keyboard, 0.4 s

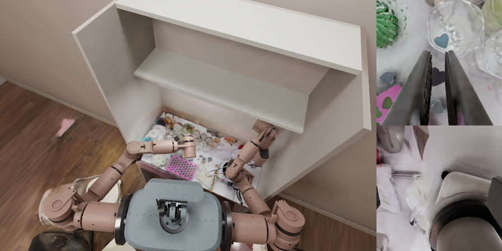R 419 1143 496, -1 100 1, -9 0 -100, 82. L -43 1212 618, -21 92 34, 84 -1 55, 9. Camera 1274, 2 84 54, 100 -2 0

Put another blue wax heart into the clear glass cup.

L> a1 r1 w2 x4
